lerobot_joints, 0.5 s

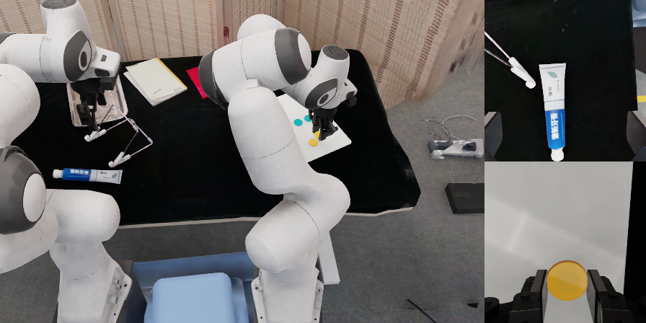R joints -135 -32 126 -133 48 145 -31, 497 -365 58, 3 0 -100, -87 -49 -2, 27. L joints -1 -41 0 -155 0 113 45, 325 245 301, -2 -1 -100, -100 2 2, 85. Camera -498 -147 1190, 61 2 -79, 3 -100 0
{"right_j1.pos": -135.0, "right_j2.pos": -31.8, "right_j3.pos": 126.1, "right_j4.pos": -133.4, "right_j5.pos": 48.4, "right_j6.pos": 145.0, "right_j7.pos": -31.0, "right_grip.pos": 32, "left_j1.pos": -0.8, "left_j2.pos": -40.7, "left_j3.pos": -0.2, "left_j4.pos": -154.6, "left_j5.pos": -0.4, "left_j6.pos": 112.9, "left_j7.pos": 45.4, "left_grip.pos": 100}

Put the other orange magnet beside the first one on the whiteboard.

{"right_j1.pos": -141.4, "right_j2.pos": -38.0, "right_j3.pos": 130.0, "right_j4.pos": -127.0, "right_j5.pos": 50.2, "right_j6.pos": 142.2, "right_j7.pos": -32.8, "right_grip.pos": 0, "left_j1.pos": -0.8, "left_j2.pos": -40.7, "left_j3.pos": -0.2, "left_j4.pos": -154.6, "left_j5.pos": -0.4, "left_j6.pos": 112.9, "left_j7.pos": 45.4, "left_grip.pos": 100}
